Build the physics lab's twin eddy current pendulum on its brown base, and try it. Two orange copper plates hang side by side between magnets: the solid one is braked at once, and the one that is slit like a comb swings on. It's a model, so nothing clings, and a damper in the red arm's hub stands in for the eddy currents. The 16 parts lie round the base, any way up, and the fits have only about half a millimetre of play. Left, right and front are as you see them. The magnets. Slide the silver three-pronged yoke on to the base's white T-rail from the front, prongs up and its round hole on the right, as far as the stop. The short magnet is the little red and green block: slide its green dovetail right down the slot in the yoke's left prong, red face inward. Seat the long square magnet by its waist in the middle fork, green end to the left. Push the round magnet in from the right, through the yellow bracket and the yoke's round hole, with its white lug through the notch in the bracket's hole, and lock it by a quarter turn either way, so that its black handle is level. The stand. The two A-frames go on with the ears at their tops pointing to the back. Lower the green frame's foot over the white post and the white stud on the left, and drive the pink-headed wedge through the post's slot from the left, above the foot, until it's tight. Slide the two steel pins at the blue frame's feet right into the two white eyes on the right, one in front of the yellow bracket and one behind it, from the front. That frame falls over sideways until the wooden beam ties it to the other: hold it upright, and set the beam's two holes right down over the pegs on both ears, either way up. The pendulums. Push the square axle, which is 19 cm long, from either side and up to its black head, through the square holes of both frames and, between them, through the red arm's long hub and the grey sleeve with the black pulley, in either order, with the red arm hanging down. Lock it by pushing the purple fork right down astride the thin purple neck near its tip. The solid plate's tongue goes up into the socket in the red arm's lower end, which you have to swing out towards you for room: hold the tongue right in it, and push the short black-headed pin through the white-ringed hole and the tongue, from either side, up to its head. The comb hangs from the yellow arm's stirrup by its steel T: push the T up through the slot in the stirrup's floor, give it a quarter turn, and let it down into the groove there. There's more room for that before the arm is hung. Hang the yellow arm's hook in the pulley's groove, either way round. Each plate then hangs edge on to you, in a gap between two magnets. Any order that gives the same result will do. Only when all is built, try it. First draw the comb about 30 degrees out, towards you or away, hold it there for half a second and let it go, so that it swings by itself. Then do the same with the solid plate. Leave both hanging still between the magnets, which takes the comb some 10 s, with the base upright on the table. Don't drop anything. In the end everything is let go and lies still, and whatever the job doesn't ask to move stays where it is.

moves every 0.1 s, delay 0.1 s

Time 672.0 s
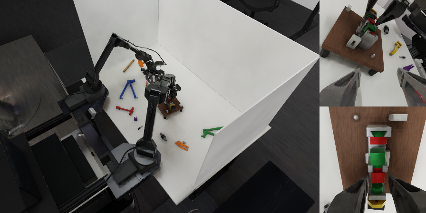C554 R517788467500600498588501548029 L495787499527533409428444459054

R511470499502502500500
R521482494502504501500
R533492489502506502500
R543496484502508502500
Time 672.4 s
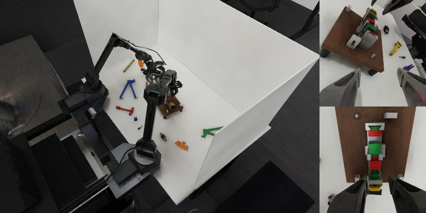C554 R519781466499600498588502547029 L495787499527533409428444459054

R542497484502508502500
R540499483501508502500
R539501483501507502500
R541503481501507502500
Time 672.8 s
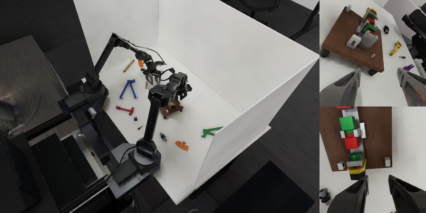C554 R532781461496600500592504539029 L495787499527533409428444459054

R530503486500505502500
R529507485499505502500
R531509485500505502500
R537511481500506502500
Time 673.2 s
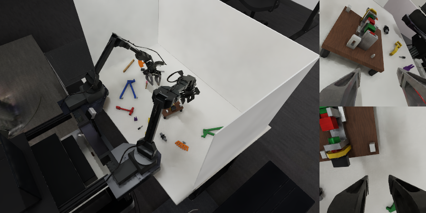C554 R542781456494600500594505534029 L495787499527533409428444459054

R530509484500505502500
R529509484500505502500
R530509484501505502500
R536511480501506502500
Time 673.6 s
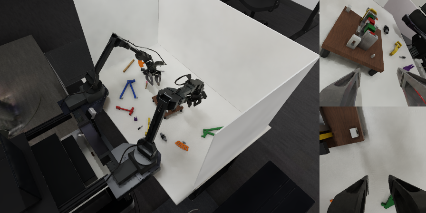C554 R552784451492600501596507529029 L495787499527533409428444459054

R530509483501506501500
R529509484501506501500
R531509484502505501500
R537510480503506501500
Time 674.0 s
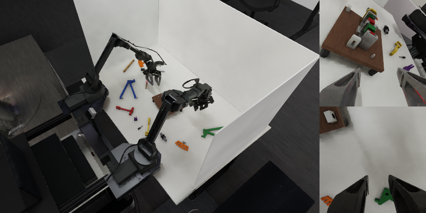C554 R562786446491600503597508523029 L495787499527533409428444459054

R530508482502505501500
R529508483502506500500
R531508483503506500500
R536510479504507500500
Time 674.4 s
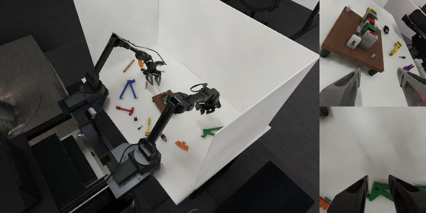C554 R572789441491599506598508517029 L495787499527533409428444459054

R530507482503506500500
R529507482503506499500
R531508482504506498500
R537509479505507498500
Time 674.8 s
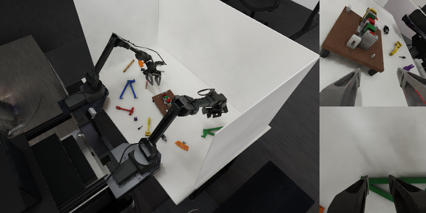C554 R582791435492599511599507511029 L495787499527533409428444459054

R529507481503506499500
R529506480503507499500
R530507481504507498500
R536508478505507497500
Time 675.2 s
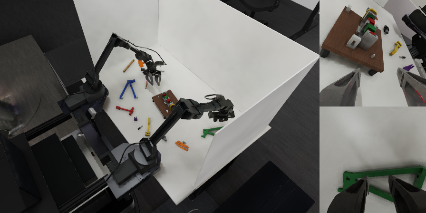C554 R591793430495599515600505504029 L495787499527533409428444459054

R528507480504506498500
R527506480503506498500
R526506483503506497500
R526506483504506497500
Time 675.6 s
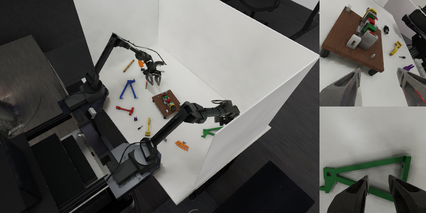C554 R601795424498598520600502498029 L495788499527533409428444459054

R524505482504505498500
R519504486503504498500
R515503488502504498500
R513503490501503499500
